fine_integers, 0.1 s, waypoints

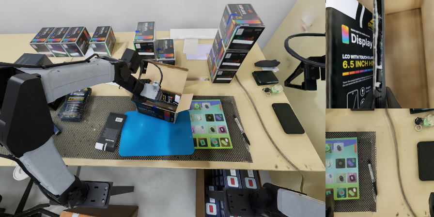R 274 -354 303, 45 0 -89, 1 -100 0, 98. L 371 68 75, 6 -55 -83, -91 31 -27, 10. Camera 35 -4 563, 51 5 -86, 4 -100 -3
27428,-35417,30341,30533,202,7329,9790,37091,6815,7488,15351,-23198,7492,979

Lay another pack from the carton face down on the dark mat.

27450,-35497,30339,30522,355,7371,9820,36739,6894,9908,15529,-23147,7566,364
